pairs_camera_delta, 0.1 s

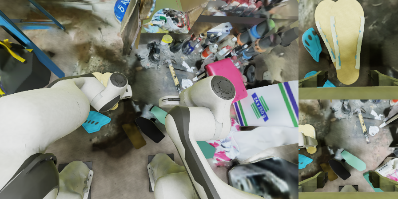R 129 26 589, -21 20 96, 98 2 20, 78. L -218 -3 765, -34 27 90, 91 -14 39, 78. Camera 851, 21 -22 -95

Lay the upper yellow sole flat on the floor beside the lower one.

L: position x=-6 y=+4 z=+14 rotation rx=+0.4 ry=+0.4 rz=+0.0
